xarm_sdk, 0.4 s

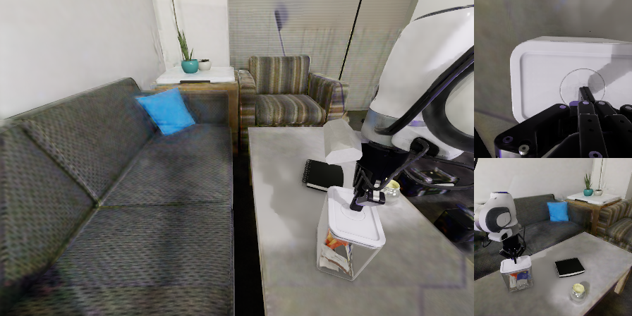R 517 166 183, -1 0 -100, 86 -51 -1, 0. Camera 274 480 508, 82 -14 -55, -18 -98 -1
arm.set_servo_cartesian([516.7, 166.3, 182.7, -179.5, 0.2, 59.6])
arm.set_gripper_position(0)

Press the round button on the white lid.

arm.set_servo_cartesian([517.8, 166.9, 169.3, -179.5, 0.1, 59.6])
arm.set_gripper_position(1)
